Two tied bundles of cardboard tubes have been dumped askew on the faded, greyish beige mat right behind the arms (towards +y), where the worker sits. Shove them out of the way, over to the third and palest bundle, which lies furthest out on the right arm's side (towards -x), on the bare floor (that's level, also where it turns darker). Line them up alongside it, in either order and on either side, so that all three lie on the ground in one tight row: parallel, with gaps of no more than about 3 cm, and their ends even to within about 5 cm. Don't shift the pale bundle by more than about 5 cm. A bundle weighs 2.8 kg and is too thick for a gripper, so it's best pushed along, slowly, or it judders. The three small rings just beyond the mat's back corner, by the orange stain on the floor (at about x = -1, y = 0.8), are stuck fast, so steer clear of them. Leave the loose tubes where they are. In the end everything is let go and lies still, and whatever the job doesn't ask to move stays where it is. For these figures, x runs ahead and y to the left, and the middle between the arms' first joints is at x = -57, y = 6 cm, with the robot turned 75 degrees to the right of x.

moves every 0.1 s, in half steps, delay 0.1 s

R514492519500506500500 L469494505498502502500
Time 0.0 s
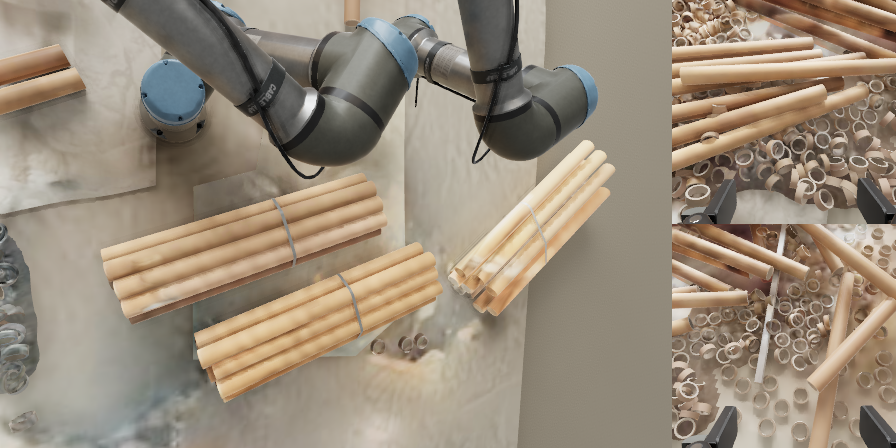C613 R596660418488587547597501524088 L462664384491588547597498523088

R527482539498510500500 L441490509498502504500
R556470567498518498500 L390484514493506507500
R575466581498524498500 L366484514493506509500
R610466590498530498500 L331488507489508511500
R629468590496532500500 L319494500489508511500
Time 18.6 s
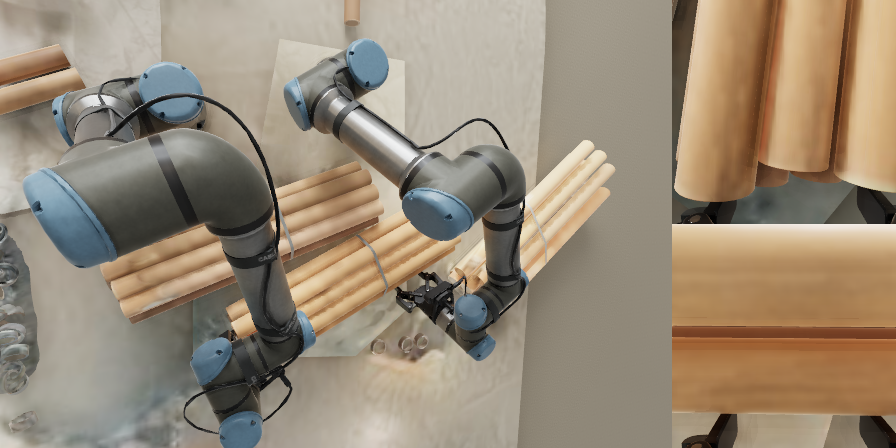C613 R661757181478586545590500544088 L535743150517598511554500416088

L523496510
L523494510
L523494510
L523494510
L523496510
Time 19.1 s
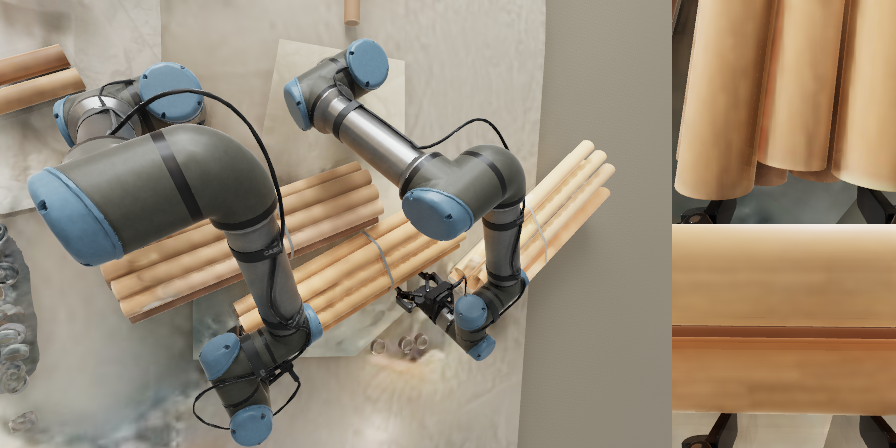C613 R661757181478586545590500544088 L540742152517598511554500416088

L523496510
L523496510
L523494508
L525494508
L523494508
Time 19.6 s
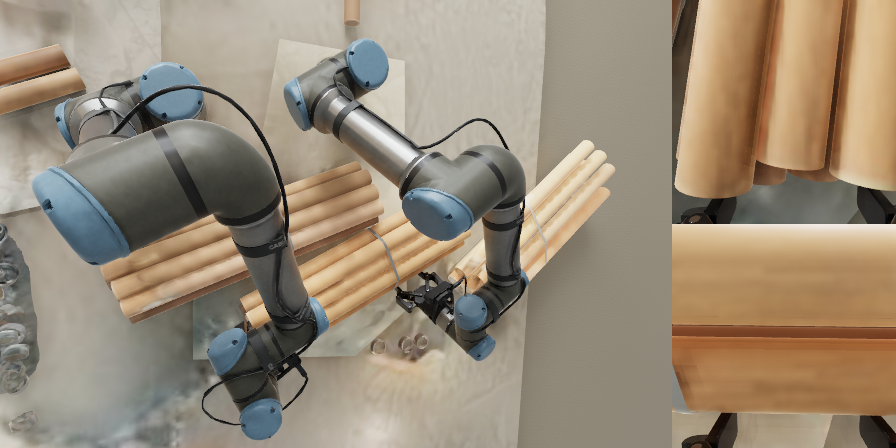C613 R661757181478586545590500544088 L545742154517598511554500416088

L515496507
L508498503
L504498500
L504498500
L504498500
L504498500
L504498500
L504498500
L504498500
L504498500
L504498500
L504498500
L504498500
L512498503
L517496508
L523496510
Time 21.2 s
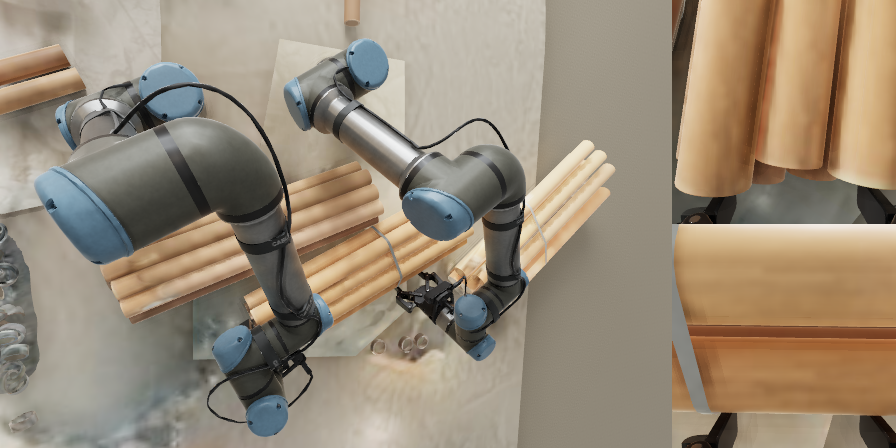C613 R661757181478586545590500544088 L547742155517598511554500416088

L523494510
L523496508
L523494508
L523496508
L525494510
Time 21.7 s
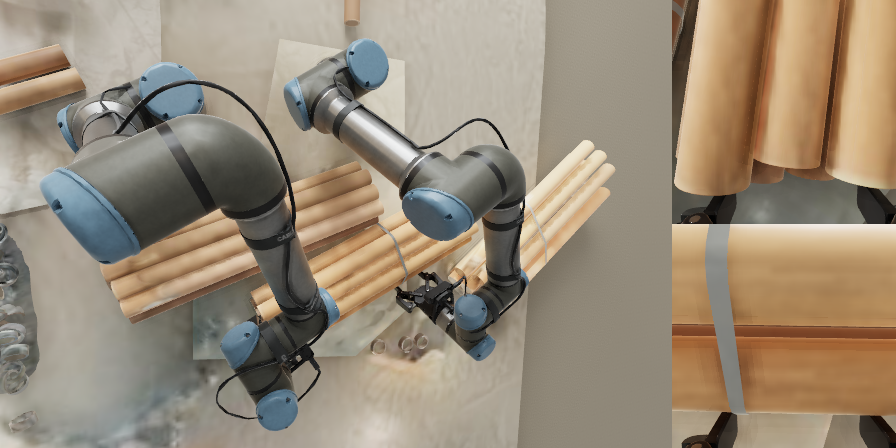C613 R661757181478586545590500544088 L551741157517598511554500416088

L523496510
L523494508
L523496508
L525494508
L523494508
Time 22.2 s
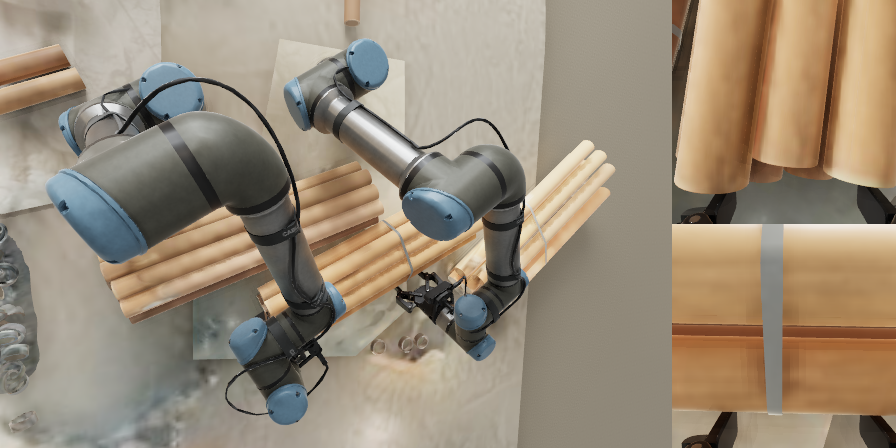C613 R661757181478586545590500544088 L556741160517598511554500416088

L523494508
L523494508
L525496508
L524496506
L524496506
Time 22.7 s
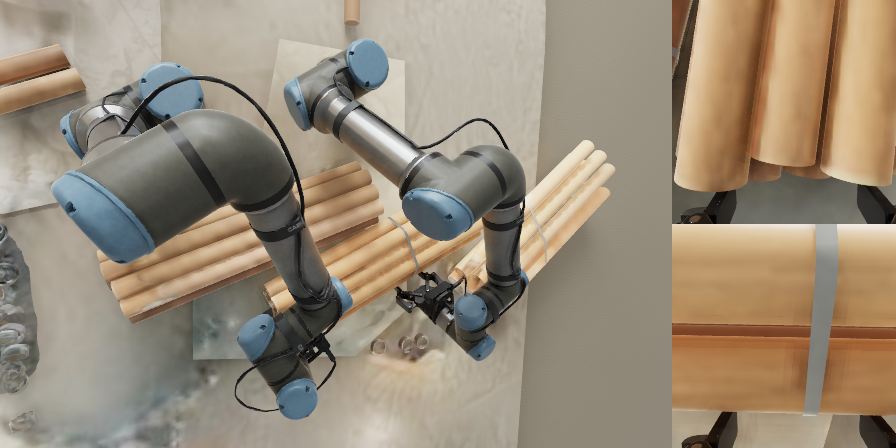C613 R661757181478586545590500544088 L561740161517598511554500416088

L523494508
L525494508
L526494506
L526494506500498500500
L526494506
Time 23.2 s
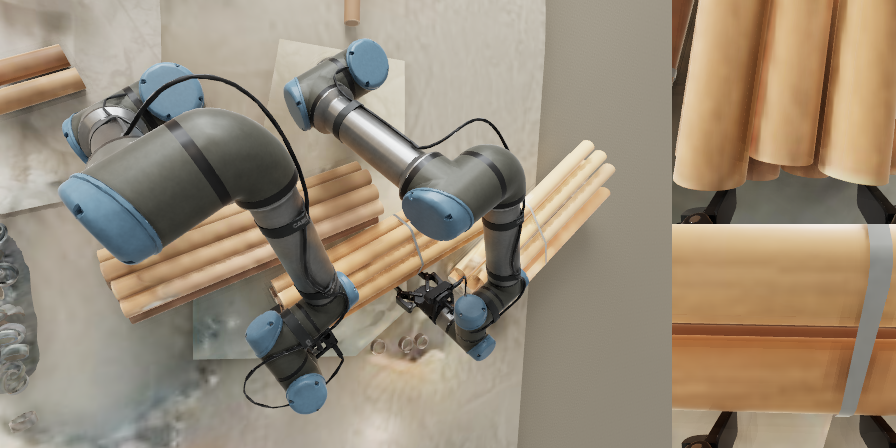C613 R661757181478586545590500544088 L565740163517598511554500416088

L526494506
L524496506
L526496506
L526498506
L526498506500498498500
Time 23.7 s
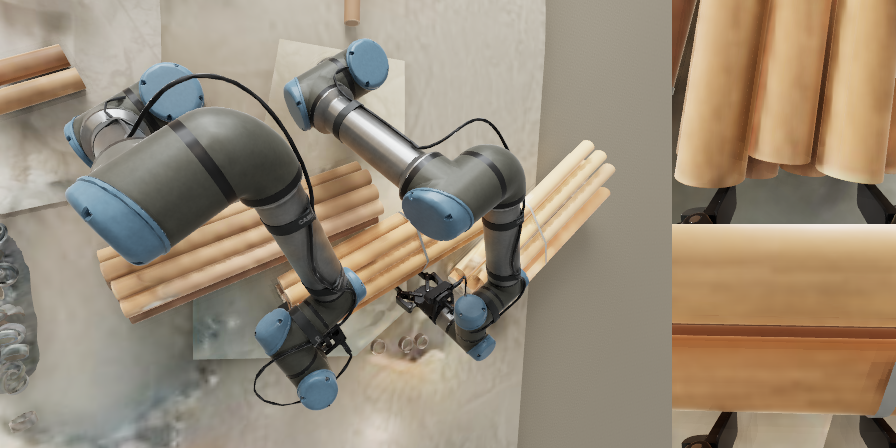C613 R661757181478586545590500544088 L570739165517598511555500416088

L526496506
L526496506
L528496506
L526498506
L526496506
